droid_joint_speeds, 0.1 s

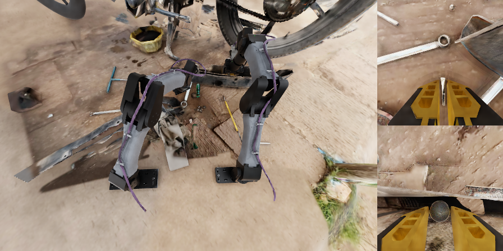R joints -4 153 150 -68 -2 2, 581 -274 79, 34 1 -94, -9 -99 -4, 33. L joints -28 145 112 -37 -26 -50, 518 42 15, 48 25 -84, 45 -89 -1, 8. Camera 60 3 589, 33 -3 -94, -4 -100 2

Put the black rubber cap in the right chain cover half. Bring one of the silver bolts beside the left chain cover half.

[0.00, 0.06, 0.03, 0.00, 0.02, 0.01, 1.00, 0.01, -0.01, -0.02, 0.01, 0.01, 0.01, 0.81]
